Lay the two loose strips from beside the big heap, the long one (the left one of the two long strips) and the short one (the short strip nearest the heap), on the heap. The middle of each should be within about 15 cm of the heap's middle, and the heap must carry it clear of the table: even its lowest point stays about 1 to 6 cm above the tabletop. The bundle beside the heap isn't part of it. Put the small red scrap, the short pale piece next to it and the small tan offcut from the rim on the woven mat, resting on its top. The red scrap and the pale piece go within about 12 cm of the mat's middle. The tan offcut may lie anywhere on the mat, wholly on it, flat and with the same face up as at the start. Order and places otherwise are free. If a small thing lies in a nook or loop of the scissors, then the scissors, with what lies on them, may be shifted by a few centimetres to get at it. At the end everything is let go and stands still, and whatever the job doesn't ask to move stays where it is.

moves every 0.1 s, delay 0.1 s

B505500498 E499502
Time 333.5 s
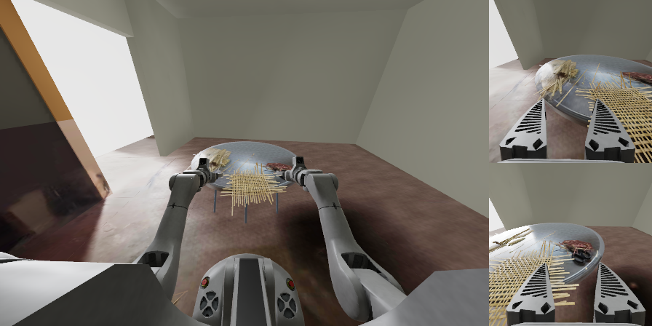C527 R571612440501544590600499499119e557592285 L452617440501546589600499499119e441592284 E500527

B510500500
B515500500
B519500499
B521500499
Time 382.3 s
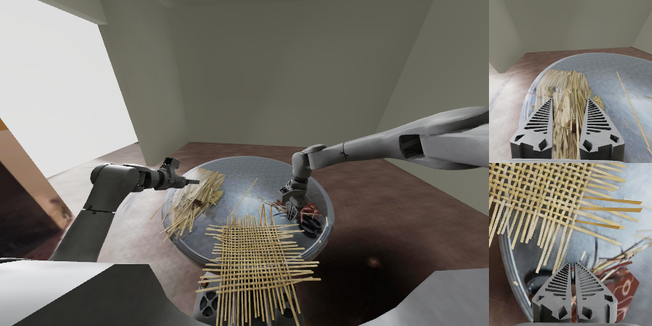C527 R563648379499600500460500592006e609530315 L429613414517558579598500479080e405584271 E500527

hold
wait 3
R501490500500501500500
R501479500
R490470497501503500500
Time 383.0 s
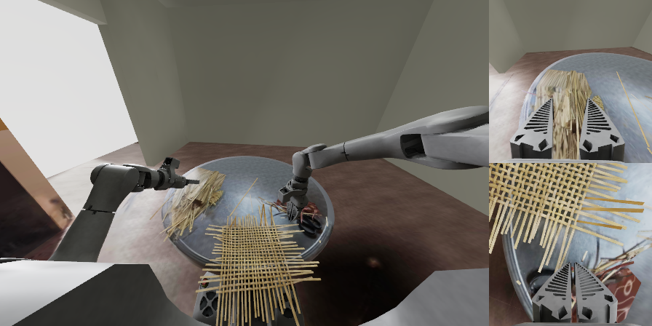C527 R563645378500600499460501592006e609529315 L429613414517558579598500479080e405584271 E500527

R479467493501505500500
R470478488501504500500
R467490486501503500500
R465496484501503500500
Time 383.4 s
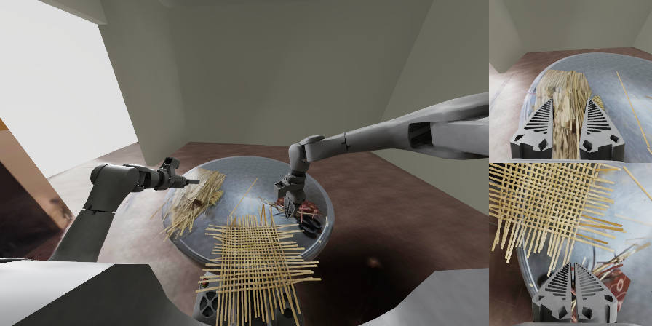C527 R554638373500600499465501594006e608525316 L429613414517558579598500479080e405584271 E500527

R478497492
R478499490501501500500
R471499486500502500500
R465500481500503500500
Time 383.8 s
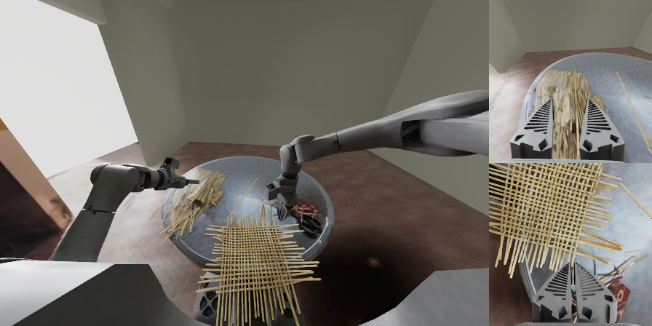C527 R546637369500600500468500595006e605524318 L429613414517558579598500479080e405584271 E500527

R478500489
R479500488500502500500
R472499486
R466500481500502500500
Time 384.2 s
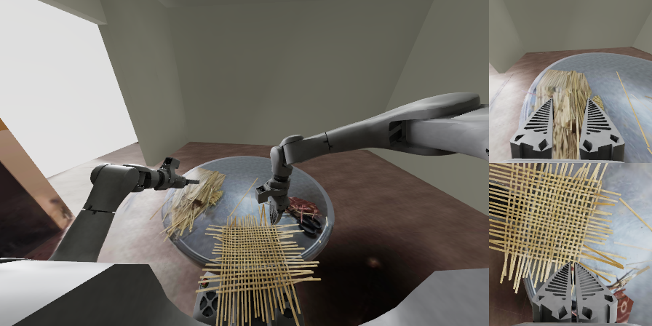C527 R534637363500600500472500596006e599526322 L429613414517558579598500479080e405584271 E500527

R479501488
R479501488500502499500
R471500485501503500500
R468501482500502500500
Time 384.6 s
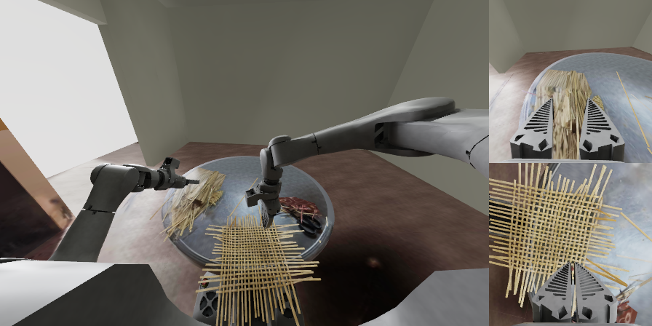C527 R524637358500600500475500597006e592528324 L429613414517558579598500479080e405584271 E500527

R480502486
R484506491500502500500
R485509493501503500500
R486511491
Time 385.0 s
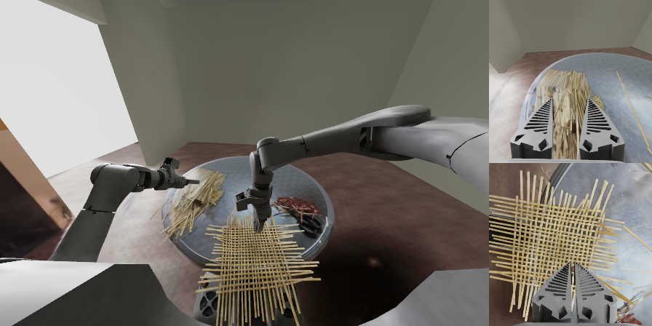C527 R516639353500600500477500597006e586532326 L429613414517558579598500479080e405584271 E500527

R488509493500502500500e486503503
R492505496e490496503
R497504502
R498505503
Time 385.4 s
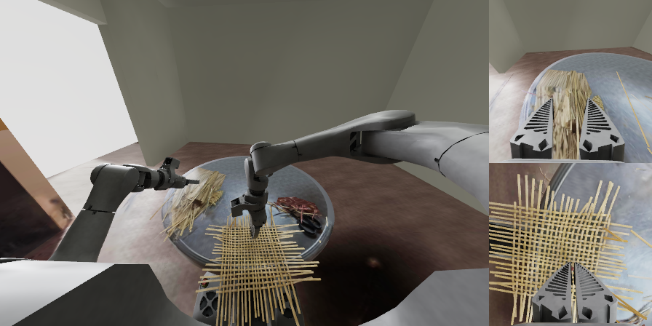C527 R513642351500600500479500598006e583534327 L429613414517558579598500479080e405584271 E500527

R499506502500501500500
R500507501
R499507501e496496502
R499507501e495494502
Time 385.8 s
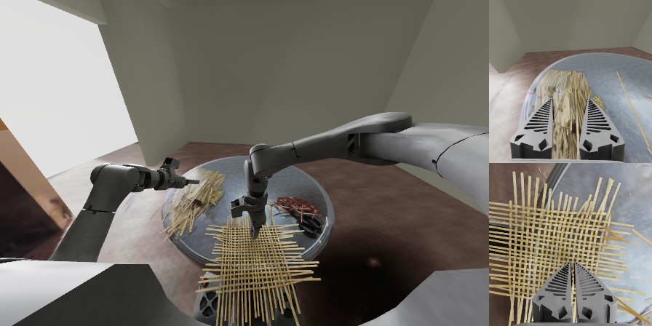C527 R514645351500600499480501598006e582534327 L429613414517558579598500479080e405584271 E500527

R497502504
R498500503501500500514
R499499502501501500507
hold
